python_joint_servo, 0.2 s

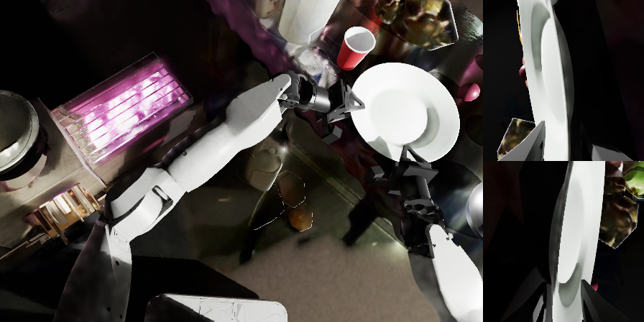R joints 17 -63 -13 129 33 -34 34, 554 -409 452, 94 -8 -34, 34 -3 94, 29. L joints 59 5 -56 -69 -31 -36 37, 665 -294 452, 6 -94 -35, -2 35 -94, 29. Torso joints -590. Base. Camera 220 34 1212, 34 -6 -94, 6 -99 8
right.servo_j([0.290, -1.094, -0.224, 2.249, 0.568, -0.589, 0.594])
right.gripper.move(0.029)
left.servo_j([1.027, 0.093, -0.969, -1.202, -0.548, -0.636, 0.638])
left.gripper.move(0.029)
torso.move(-0.590)
base.move(0.000, 0.000, 0.000)

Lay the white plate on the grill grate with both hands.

right.servo_j([0.290, -1.094, -0.224, 2.248, 0.571, -0.589, 0.593])
right.gripper.move(0.000)
left.gripper.move(0.000)
